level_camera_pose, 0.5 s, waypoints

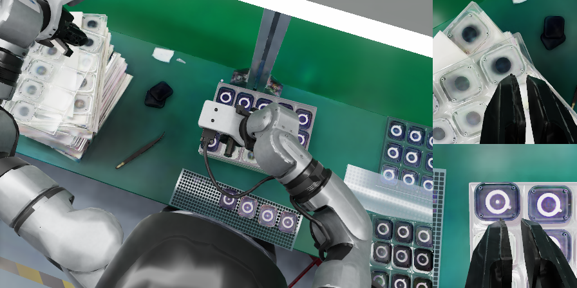R 14 642 162, -45 89 13, 28 0 96, 11. L -233 515 302, 23 95 22, 71 0 -70, 8. Camera 720, 0 98 22, 100 0 0
R504661290455589513528500596011 L442629326523595522571500430008

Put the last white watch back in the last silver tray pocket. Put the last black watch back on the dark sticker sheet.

R502661293454588513528500596010 L436630328516592536592500460006
